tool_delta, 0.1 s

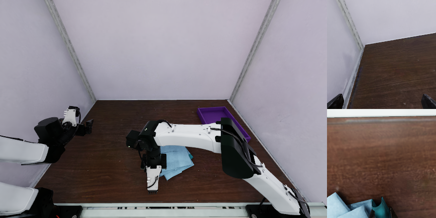R -37 552 226, 2 99 -15, -100 2 0, 16. L -435 445 452, -5 24 97, 98 18 0, 94. Camera 575, 0 63 78, 100 0 0

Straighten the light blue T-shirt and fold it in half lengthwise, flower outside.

R500500504500500499484 L500500500
